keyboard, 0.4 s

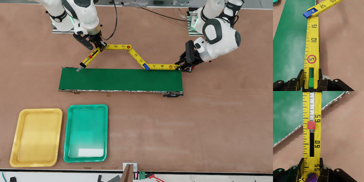R -218 869 567, -1 100 -2, -78 0 62, 34. L 260 898 460, -58 82 2, 3 -1 100, 34. Camera 1036, 1 95 32, 100 -1 0

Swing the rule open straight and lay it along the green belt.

R> a5 s37 e14 x34 L> d23 s19 x33
